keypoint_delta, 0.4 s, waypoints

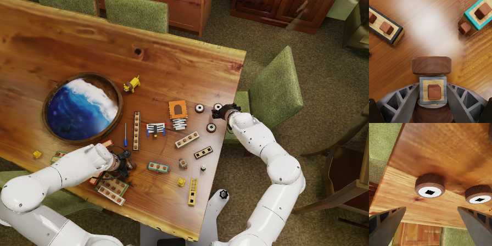R 180 1227 638, -23 71 67, -95 0 -33, 70. L -290 1246 325, 21 96 16, 60 0 -80, 33. Camera 1285, -1 91 41, 100 1 0

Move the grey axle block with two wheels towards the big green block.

R500500500496500499504500502 L499504502492500510509501487
